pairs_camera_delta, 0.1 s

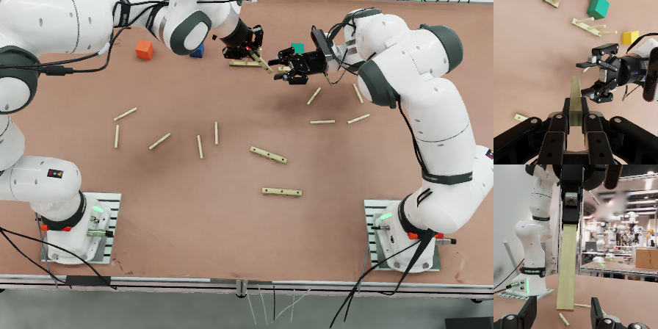R 87 -307 1186, -94 23 -26, -32 -87 38, 56. L 23 -326 1088, 46 21 86, 83 -45 -33, 14. Camera 1169, 2 -40 -91

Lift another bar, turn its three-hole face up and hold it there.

R: position x=+0 y=+0 z=+0 grip=-1 | L: position x=-1 y=+1 z=+0 rotation rx=+0.6 ry=+0.2 rz=+1.3 grip=-14
